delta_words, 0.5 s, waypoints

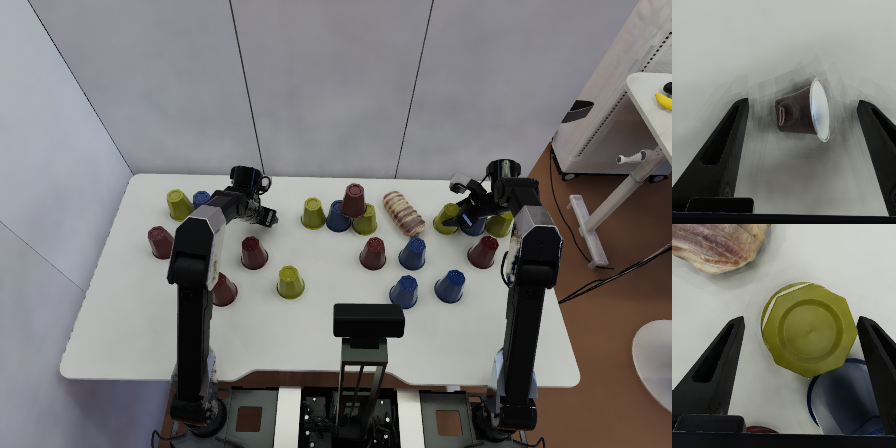R 333 903 633, -49 81 33, 58 2 81, 71. L -184 944 645, 17 87 46, 94 0 -34, 71. Camera 962, 2 83 55, 100 -2 0

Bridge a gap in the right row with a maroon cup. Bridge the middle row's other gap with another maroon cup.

R right 22 up 43 near 27 tipaway 1 cw 8 open 1 L left 4 up 55 near 33 tipaway 7 tipright 3 open 1
